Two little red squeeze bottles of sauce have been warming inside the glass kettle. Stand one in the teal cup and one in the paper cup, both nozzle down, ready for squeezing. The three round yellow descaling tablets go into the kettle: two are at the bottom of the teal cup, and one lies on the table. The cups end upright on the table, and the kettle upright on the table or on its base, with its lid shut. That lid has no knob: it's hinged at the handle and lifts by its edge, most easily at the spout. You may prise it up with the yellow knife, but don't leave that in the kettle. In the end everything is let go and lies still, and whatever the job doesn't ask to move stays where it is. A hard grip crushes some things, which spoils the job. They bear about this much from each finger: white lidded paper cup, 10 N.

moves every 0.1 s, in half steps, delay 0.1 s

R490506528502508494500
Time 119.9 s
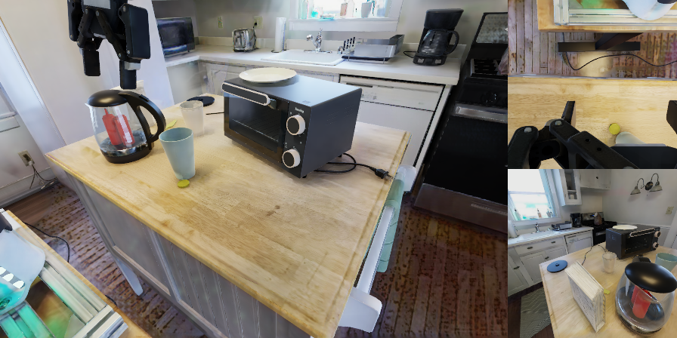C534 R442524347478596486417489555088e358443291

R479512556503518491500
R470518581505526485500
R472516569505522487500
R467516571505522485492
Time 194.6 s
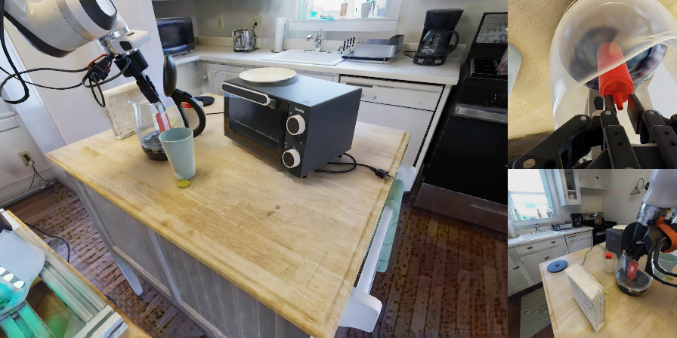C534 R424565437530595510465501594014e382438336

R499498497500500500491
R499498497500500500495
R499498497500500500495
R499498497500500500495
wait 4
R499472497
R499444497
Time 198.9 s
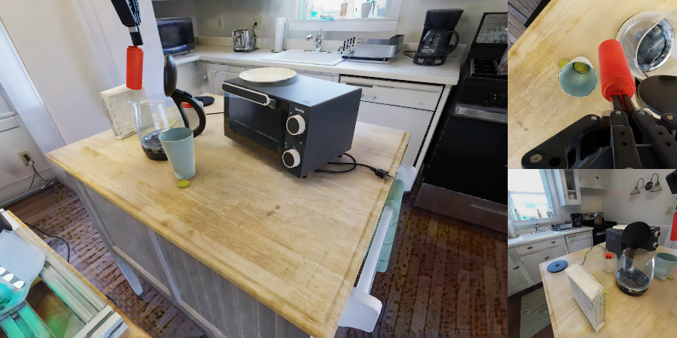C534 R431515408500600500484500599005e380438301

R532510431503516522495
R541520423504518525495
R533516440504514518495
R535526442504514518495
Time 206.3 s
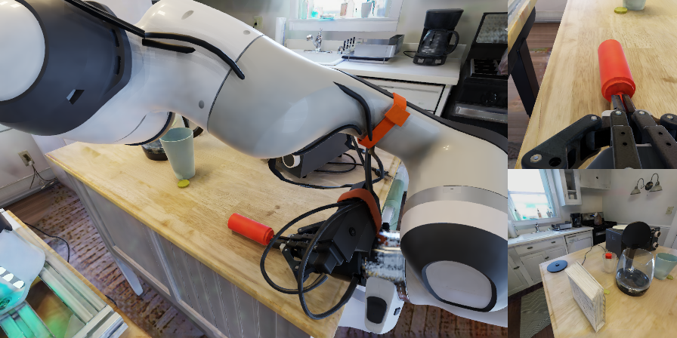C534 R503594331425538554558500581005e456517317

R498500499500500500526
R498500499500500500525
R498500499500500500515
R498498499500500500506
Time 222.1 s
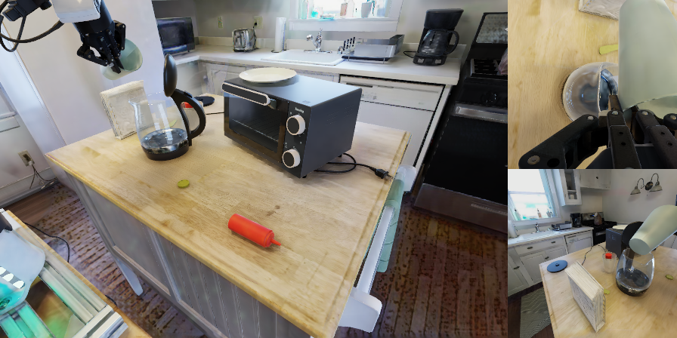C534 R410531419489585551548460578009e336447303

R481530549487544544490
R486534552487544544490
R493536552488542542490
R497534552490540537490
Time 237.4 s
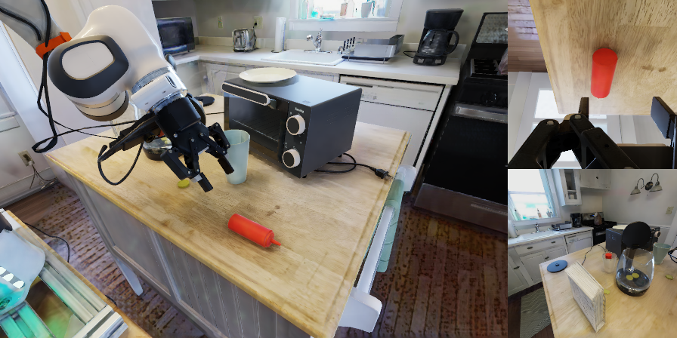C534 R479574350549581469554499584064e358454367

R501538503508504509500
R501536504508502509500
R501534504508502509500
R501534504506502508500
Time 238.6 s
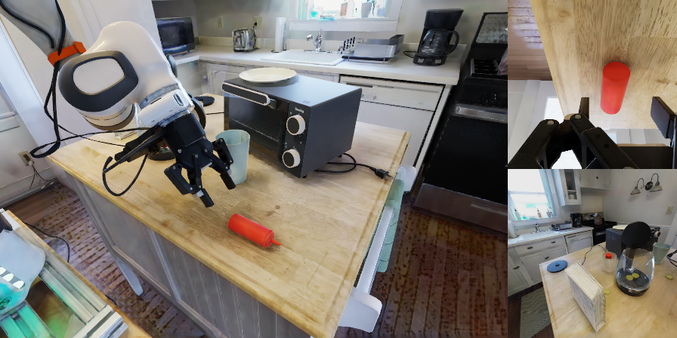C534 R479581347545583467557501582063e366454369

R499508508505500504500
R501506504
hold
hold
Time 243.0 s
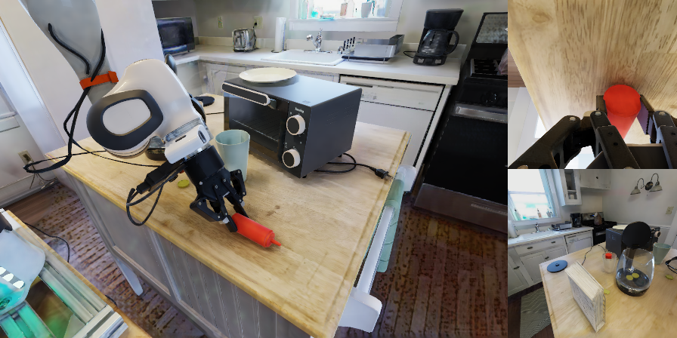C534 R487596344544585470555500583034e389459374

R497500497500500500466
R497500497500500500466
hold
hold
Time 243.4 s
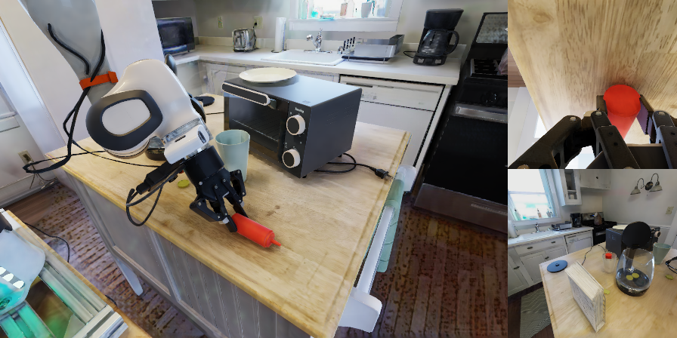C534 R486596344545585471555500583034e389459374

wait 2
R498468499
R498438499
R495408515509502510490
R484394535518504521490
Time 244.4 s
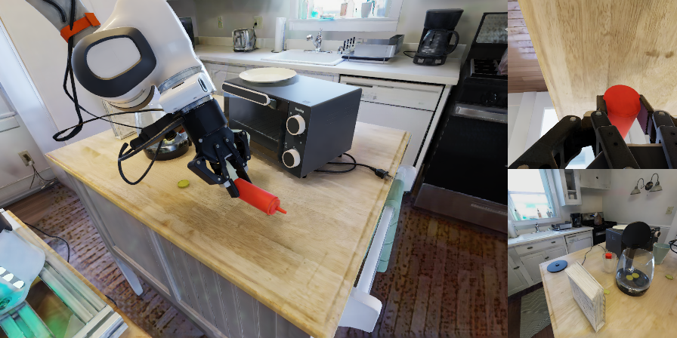C534 R489572346539589476561495579034e375446359

R466448581551510549490
R470444583551510549490
R472440583550508547490
R474434582548508544490
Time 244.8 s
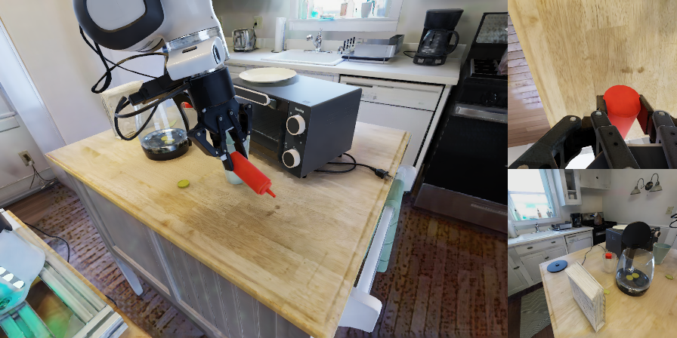C534 R487562354520598495568490572034e374440344

R474432582548508544490
R476430583549508542490
R476428583551508543490
R476428583551506543490
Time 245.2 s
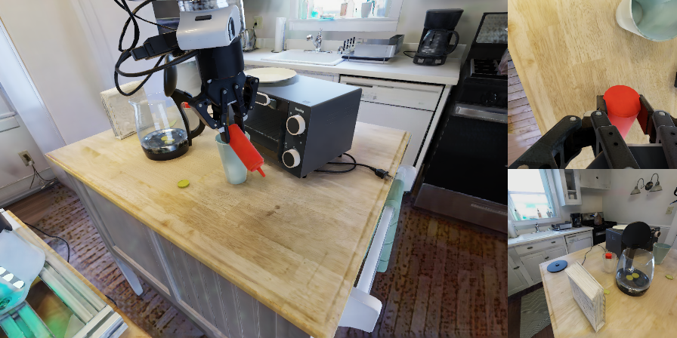C534 R486551362504599514576488564034e375438339

R478432583553506543490
R480434584553506543490
R480440584553508543490
R480444582553508543490
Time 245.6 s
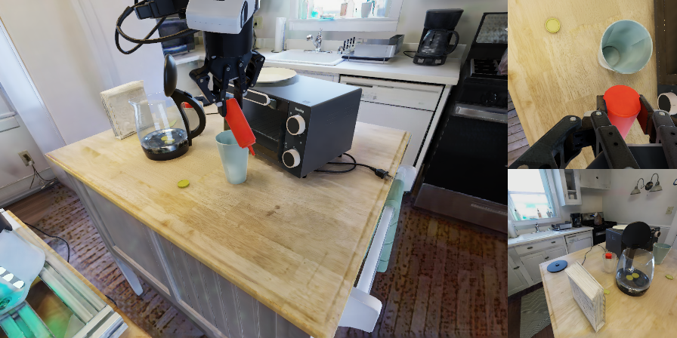C534 R485541370489593535581488557034e380437334

R480454582552510545490
R481462580552510545490
R482480576549510542490
R484492571546508539490
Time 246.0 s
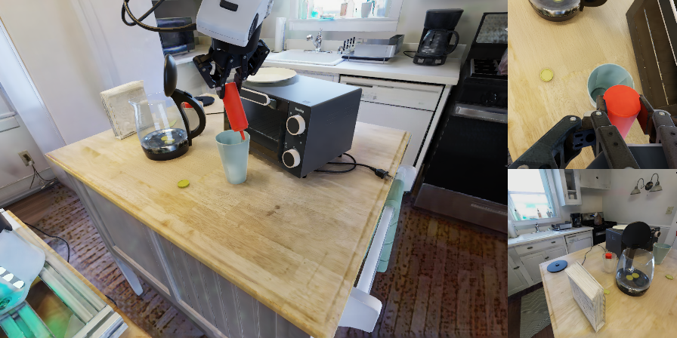C534 R484536379478581555587490549034e388437328

R485498563541506535490
R485498556536504531490
R486496548531504527490
R485492544527502526490
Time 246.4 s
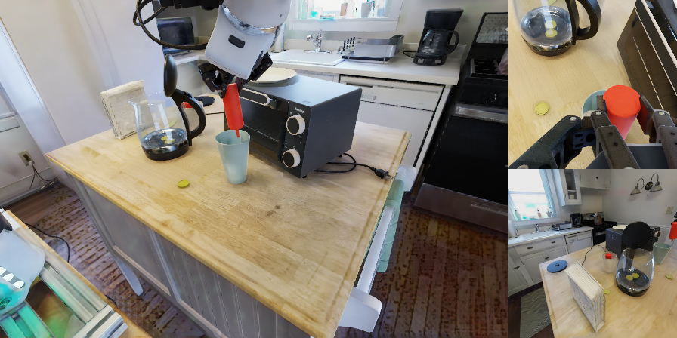C534 R483538385472568567590494543034e396439322

R486492542524502523490
R486490542524502523490
R486492542525502521490
R486490533519500517490
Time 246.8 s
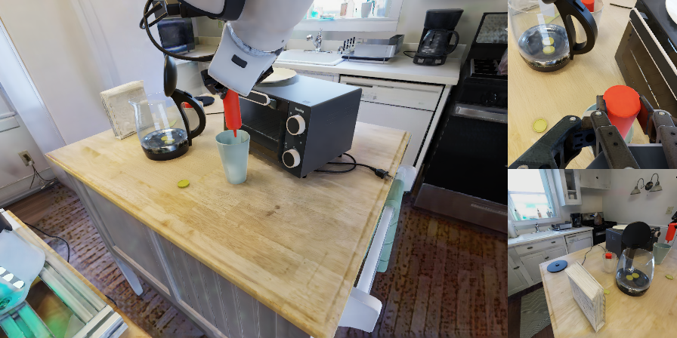C534 R483539388470561573591497541034e400440318

R487488527516498516490
R488486523513498513490
R488482521511498510490
R488482521511498510490
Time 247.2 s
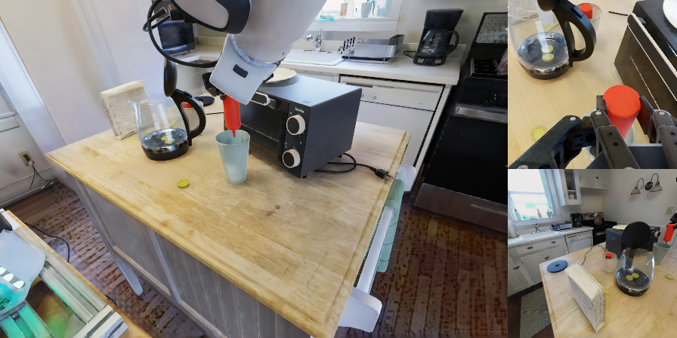C534 R483540389469558575592498540034e403441317

R487482521509498510490
R490486518508498509490
R494492511506498506490
R498496506
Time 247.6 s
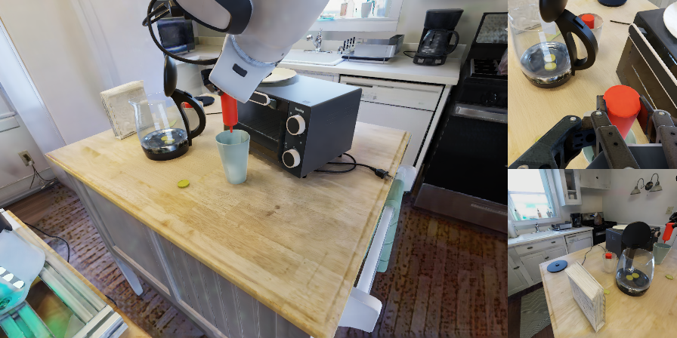C534 R481538391466554577591500541034e403441317

hold
hold
hold
hold
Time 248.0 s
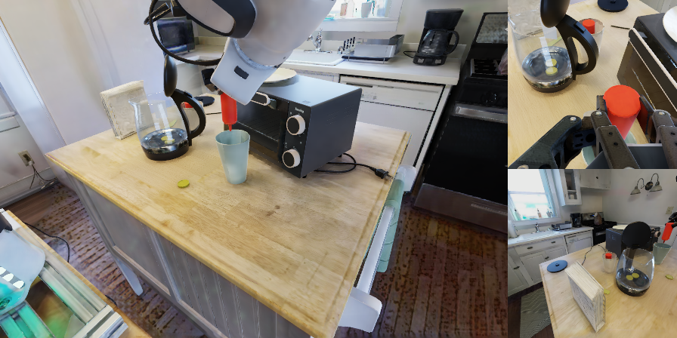C534 R481538392465552578591500541034e405442316

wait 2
R499526502491500497490
R501552503480500495490
R504582501480500495490
R501604498484500497490
R499586496491500497490
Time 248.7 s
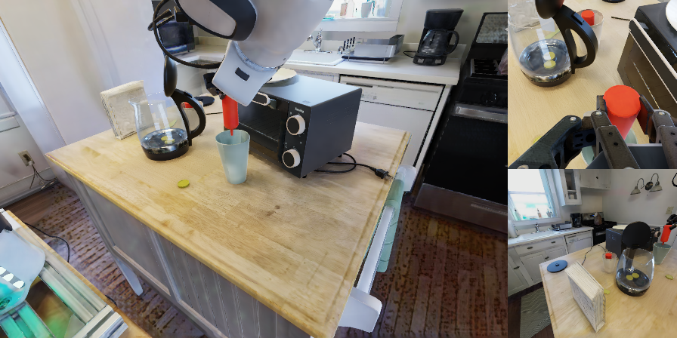C534 R482543393466557575591501541034e406442316

R501586492
R503582491
R503580491496498494490
R501562492496496494490
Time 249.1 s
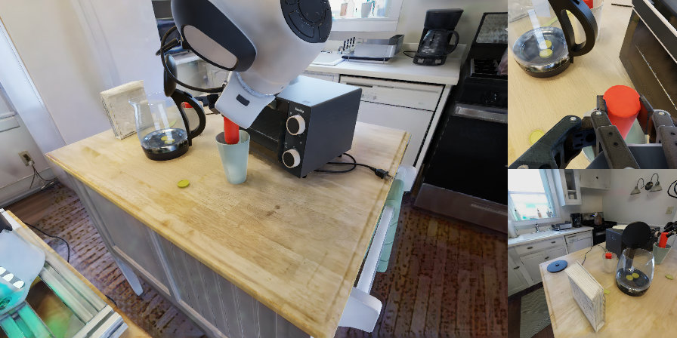C534 R482553393466557575592504539034e412445314

R499556491496496494490
R501550492496496492490
R501548492496496492490
R501546492494496492490
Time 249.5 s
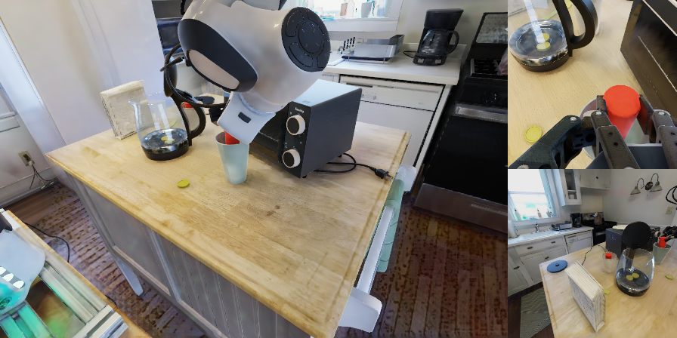C534 R482559393466556575592504539034e416447312

R499544491494496492490
R499542491494496492490
R499540491494496492490
R499540491494496494490
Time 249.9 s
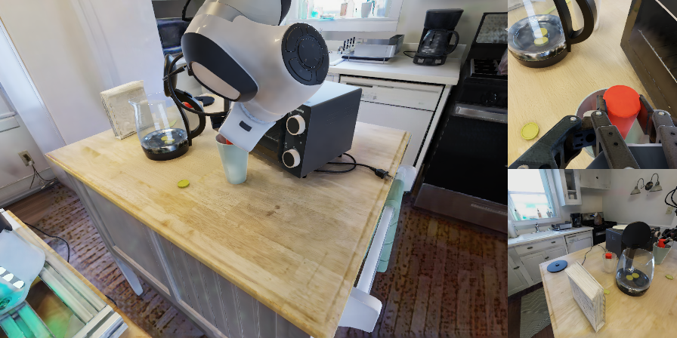C534 R482562393466557575592504539034e418449311

R497536490496496494490
R498530493496496492490
R499524491496496492490
R499520491494496492490
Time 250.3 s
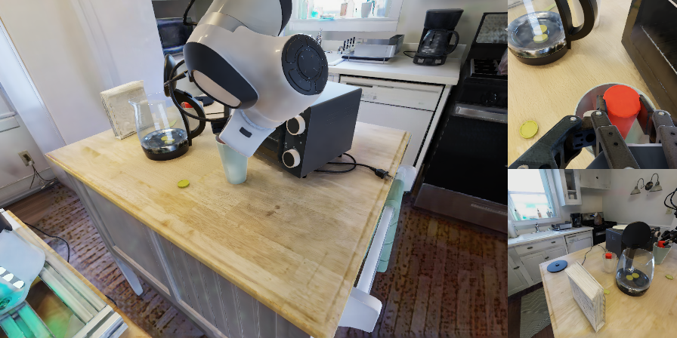C534 R482565393465556575592504539034e420450310

R501518492494496492490
R501518492494496492490
R498516493496496494490
R496512494
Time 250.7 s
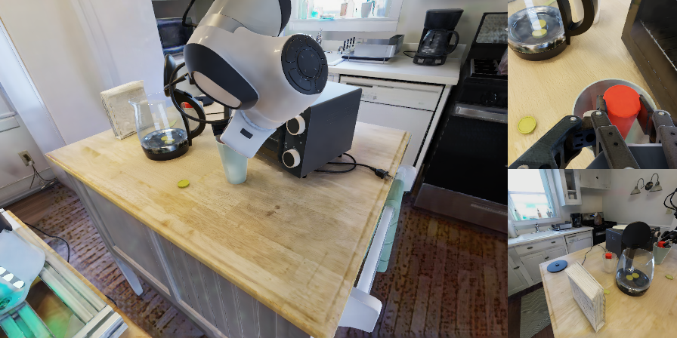C534 R482566393466558574592503540034e420450310

R497508497
R499504497
hold
hold
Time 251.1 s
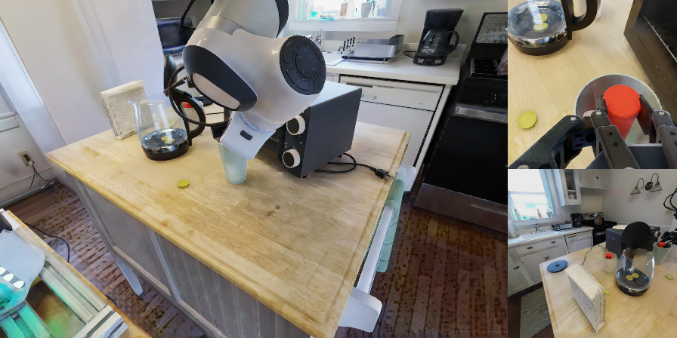C534 R482567392466559573591502541034e420450311

hold
R499498502500500500514
R499498502500500500512
R499498502500500500512
R500498500500500500507
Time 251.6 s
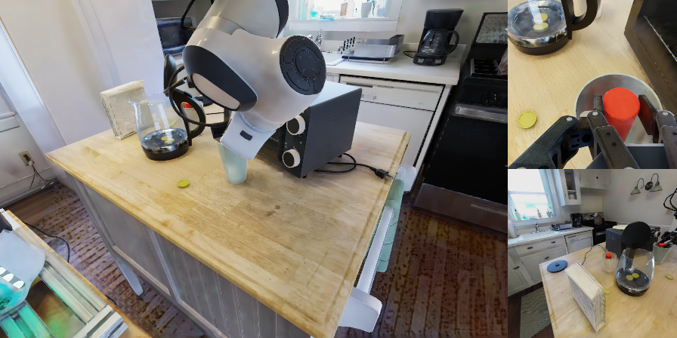C534 R482567392466559573591502541042e420450311

hold
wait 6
R504472495
R506446487
R485428482492494493500
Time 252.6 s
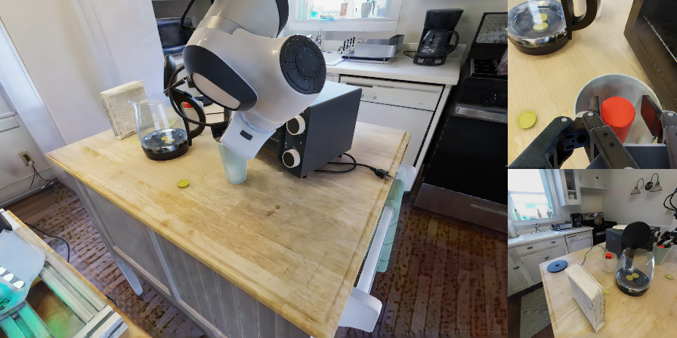C534 R482567392466559573591502541046e419449311

R459418478485490489500
R426436477477484481500
R398458478468480476500
R405480480471482480500
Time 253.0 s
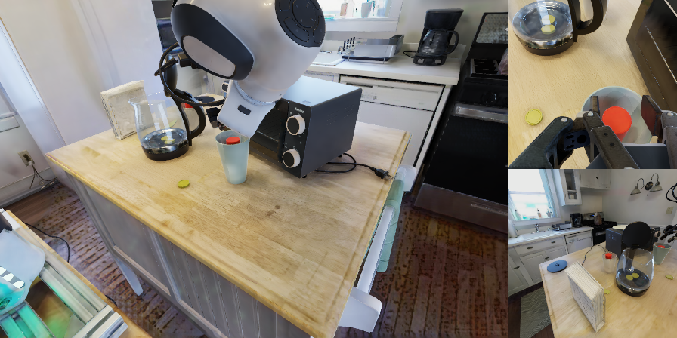C534 R479558391466565568589498546046e410444316

R400494478470480477500
R398504476467478474500
R421506477474484478500
R425514479470484475500
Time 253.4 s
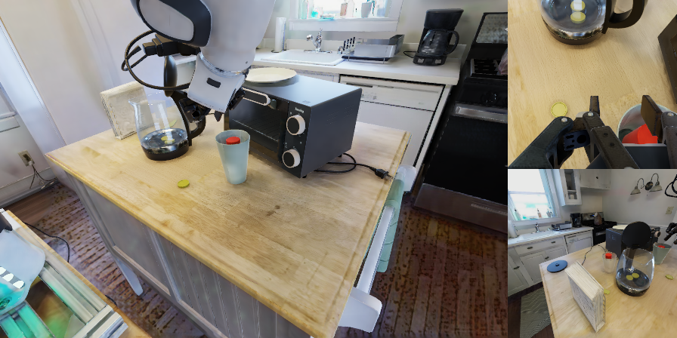C534 R466556390467577555583496556046e393438325

R429520478468480470500
R431534479465476467500
R431544479462474464500
R443556476460474463505
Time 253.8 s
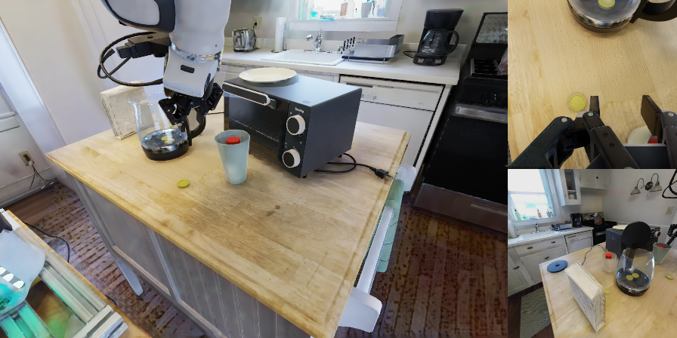C534 R456559390472587541576494565046e379437333

R453564476460472463505
R467568474462474464500
R478564478466480469500
R485556482470484475500
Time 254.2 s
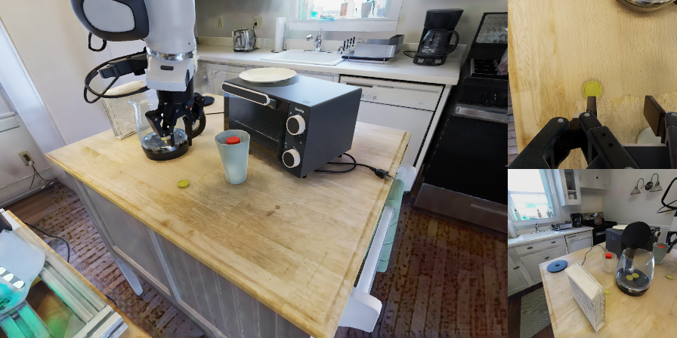C534 R449568388484597520564494577051e369438338

R492536487481490483500
R496530488484494486500
R499526489487494489500e506502506
R499526489487494489500e508500507
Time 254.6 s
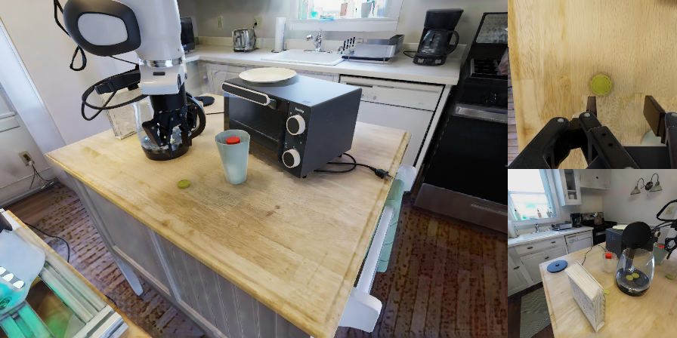C534 R447574387492599510558496582051e367439340

R498526493488496492500
R497528497490496492500
R496528499490496492500
R498528499492496493500
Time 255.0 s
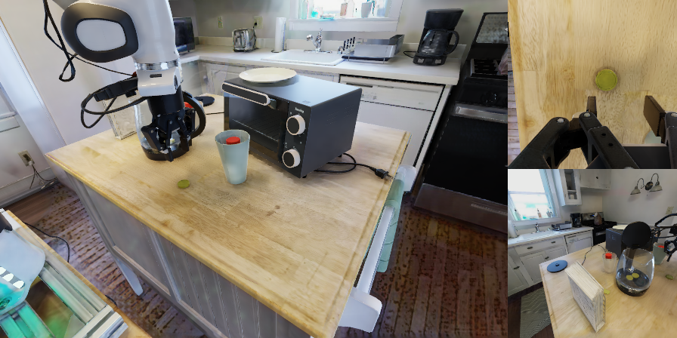C534 R447577386497600503554498584051e367439341

R498524499493498496500
R500518500
R502512501
R501508503
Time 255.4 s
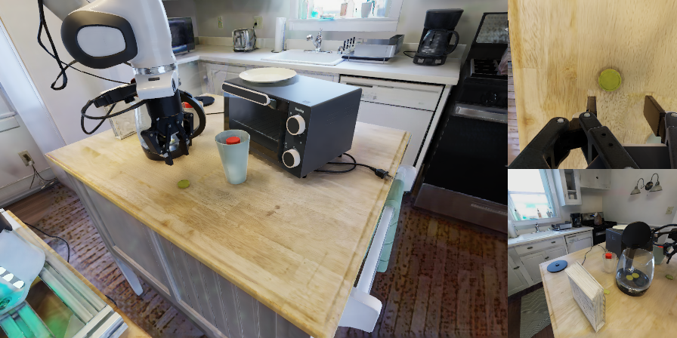C534 R446579386500600500552500585051e367439342

R501508503
R501508503
R501506503
R501504504
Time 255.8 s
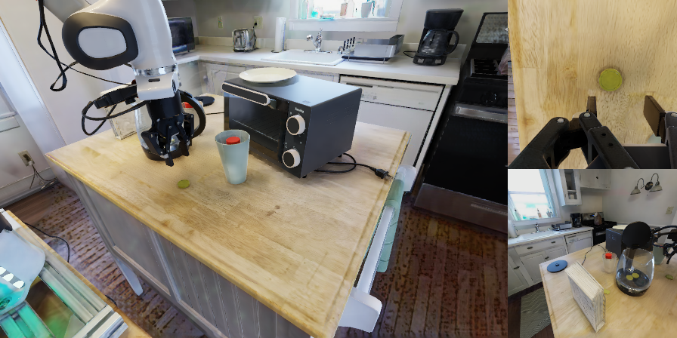C534 R446580386500600499553500585051e368439342

R501500504
R501498504
R501498504
R501498503
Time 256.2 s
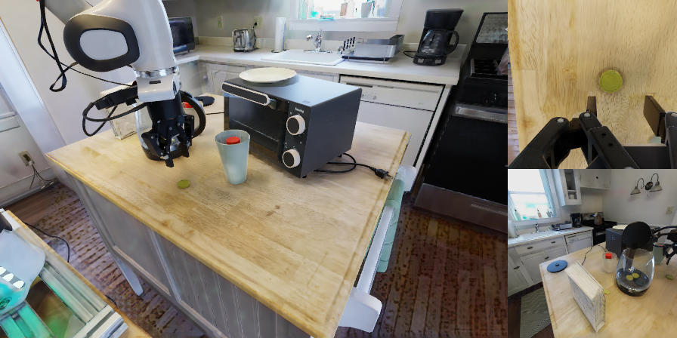C534 R446581386500600500553500585051e369439342

hold
hold
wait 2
R499526497
R499548496
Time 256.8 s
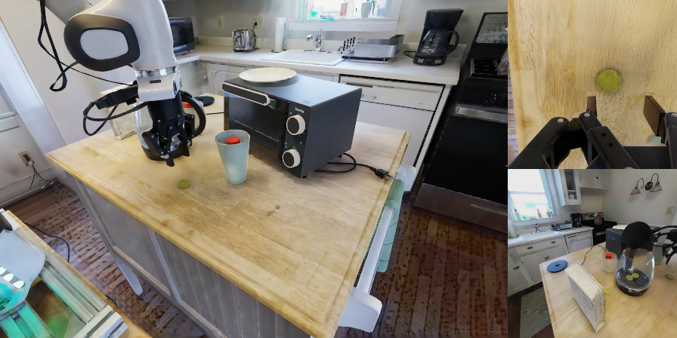C534 R447581386500600500553500585051e370439342

R497548497
R492552499
R491550501505502504500
R490548503505502504500
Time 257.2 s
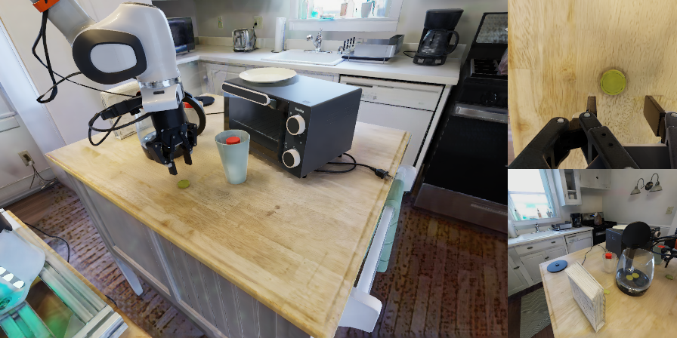C534 R447587385501600497553502585051e379439342

R493538502506500502500
R494532498
R496530494
R499530489
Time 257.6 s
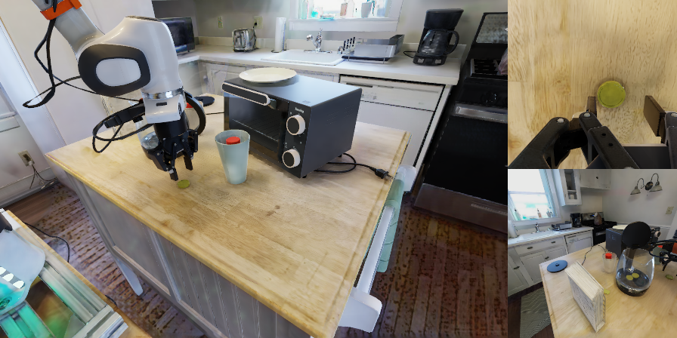C534 R446592387499600501554499584051e385440342

R503532486
R506532483
R508532484495498496500
R509528486495498496500
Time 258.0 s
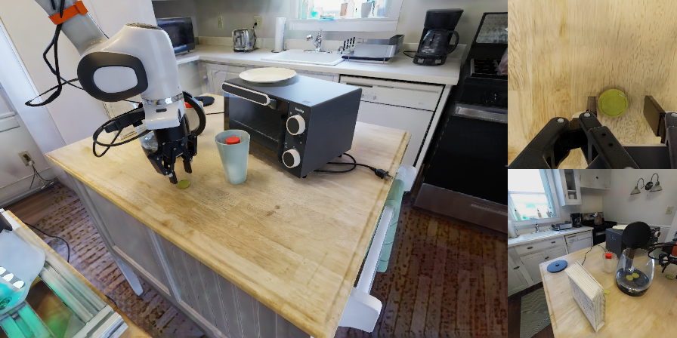C534 R445595387499600502554499584051e385441346

R511520487
R510514489
R511510491
R509510492
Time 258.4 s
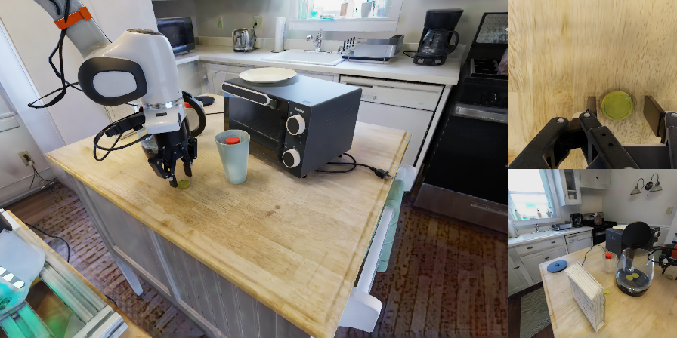C534 R445597386499600501554500584051e385442349

R509510492
R509508492
R506506494
R505504498
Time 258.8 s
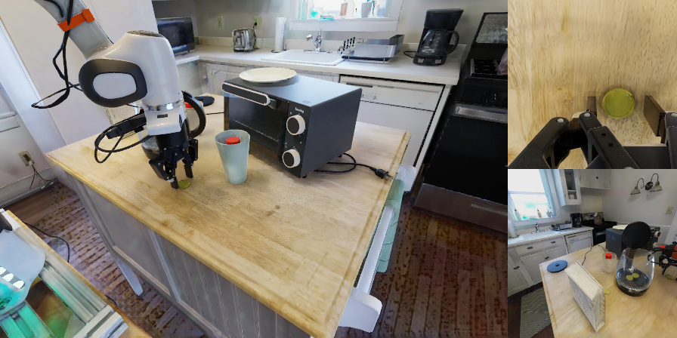C534 R446598385500600500553500585051e384443350

hold
hold
hold
hold
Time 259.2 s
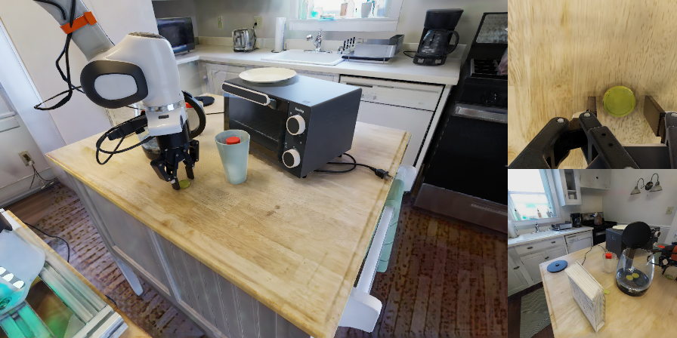C534 R447598385501600499553500585051e384443352

hold
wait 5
R497498501501500503460
R497498501501500503460
R497498501501500503460
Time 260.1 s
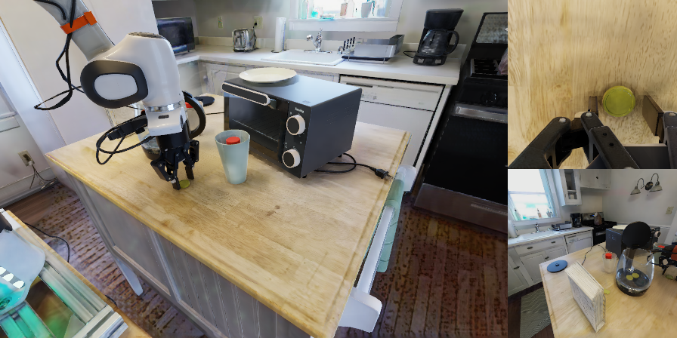C534 R447598385501600499553500585043e384443352

R497498501501500503462
R496498501501500503470
R496498501501500503469
R496498501501500503469
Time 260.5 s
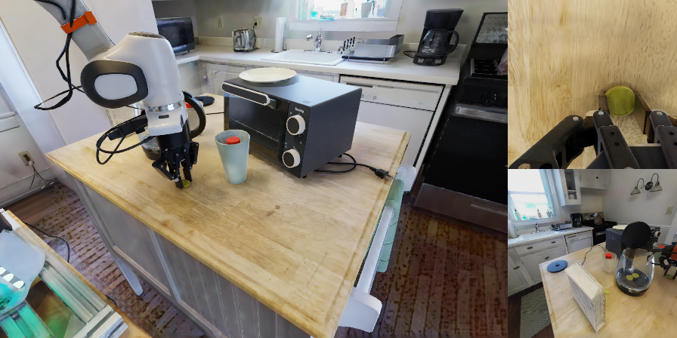C534 R447598385501600500553500585030e384443352

hold
hold
R496500499
R497502497
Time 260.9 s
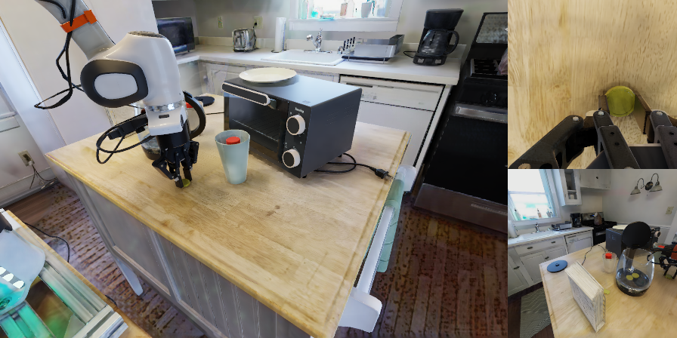C534 R447598386500600500553500585030e384443351

R497472497
R498442499
R484410509500496500490
R459394522503494503490e390474433
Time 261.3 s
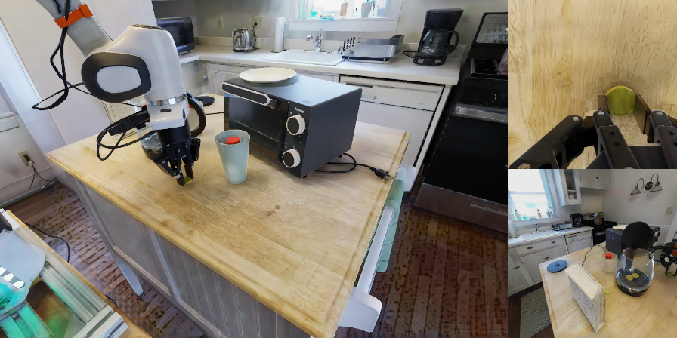C534 R449593385501600499552500586030e383442348

R433382536503486503490e330492459
R423360548501478498490e280508476
R438368551500478494490e287512486
R441340562501472485490e260524477
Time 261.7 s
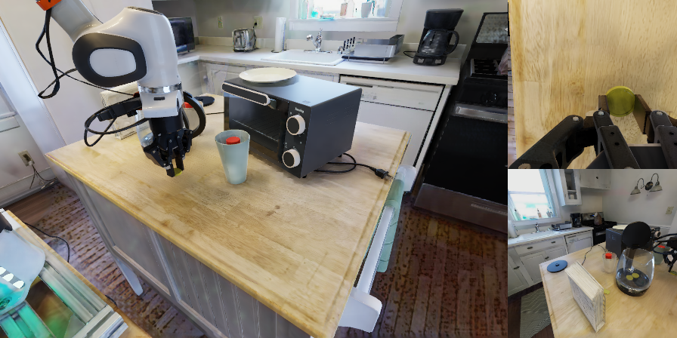C534 R442587385493600500550504586030e377439340

R462356557502476482490e290526477
R460350556503474480490e298536465
R454358543499474483490
R447360537501474485490
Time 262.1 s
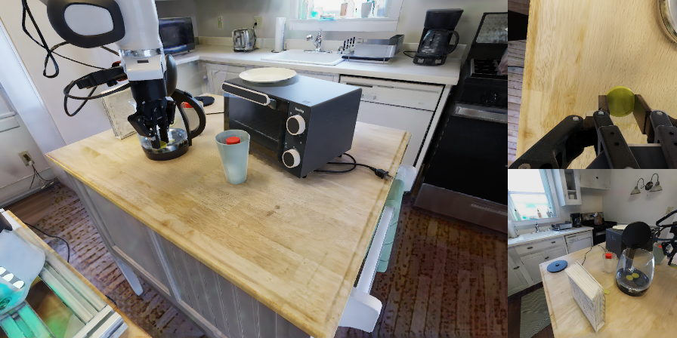C534 R434570394494600500539502592030e356441338

R445366549500470487490
R443370561501468490490
R452396572501466490490
R465420579501466492490
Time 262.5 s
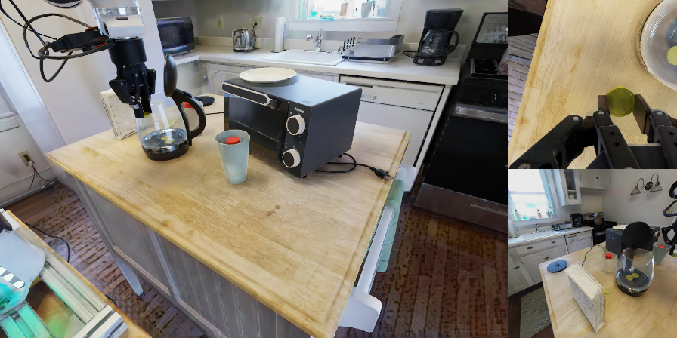C534 R425553403497600500523501597030e341444332

R474442576500468494490
R488470578498468493490
R496490585498468495490
R502502587497470497490
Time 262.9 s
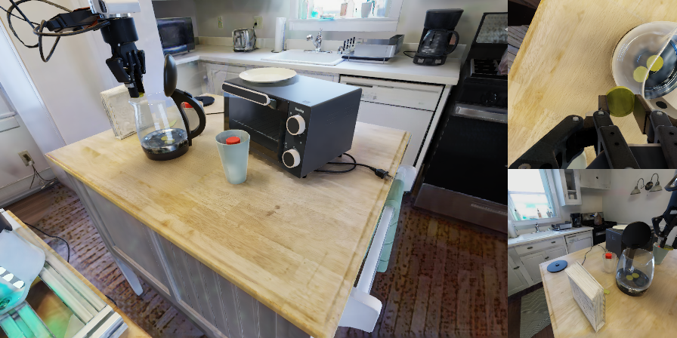C534 R420545414499600500507500600030e341444332

R511502573499478496490
R517502569501480496490
R519502561503482497490e575480517
R516502558502484494490e569484513
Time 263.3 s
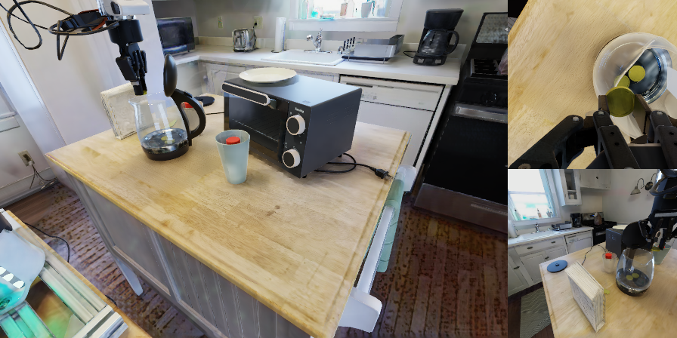C534 R419547423498600499495501600030e349442335

R514502553502486494490
R511500548502490494490
R511498542503494492490
R512498540503496492490
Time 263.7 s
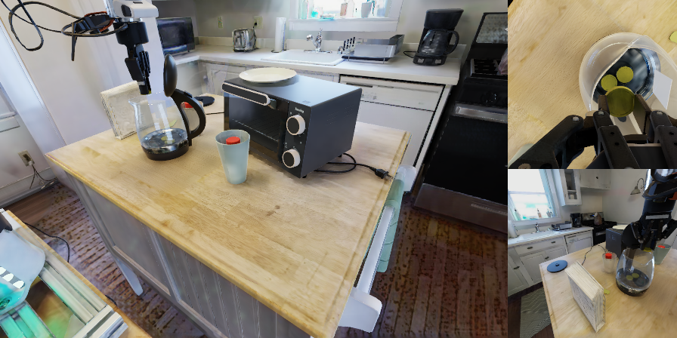C534 R419548429497600499486501599030e358440337

R511496535503496492490
R511496535503496492490
R512496534503498491490
R511496529503500491490
